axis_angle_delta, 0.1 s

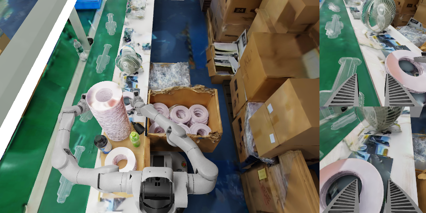R 729 219 44, 70 26 -67, 29 -95 -7, 64. L 664 483 107, 73 -30 -62, -32 -94 7, 64. Camera -122 -3 1321, 52 0 -86, 2 -100 1

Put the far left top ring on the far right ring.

right position: 0.1 0.0 0.3; rotation: -0.32 -0.86 0.41 0.5; gripper: 6.6
left position: 0.0 0.0 0.0; rotation: -0.50 0.72 0.49 0.1; gripper: 6.6
